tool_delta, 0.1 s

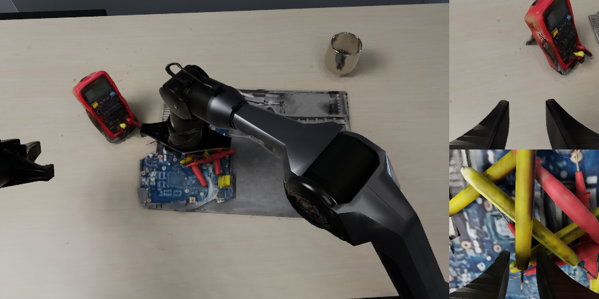R -74 672 346, -5 100 6, 98 6 -17, 22. L -327 549 290, 11 68 73, 99 0 -15, 29. Camera 715, 0 89 46, 100 0 0

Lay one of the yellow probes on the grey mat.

R498499504501501501501 L500500500500500500501
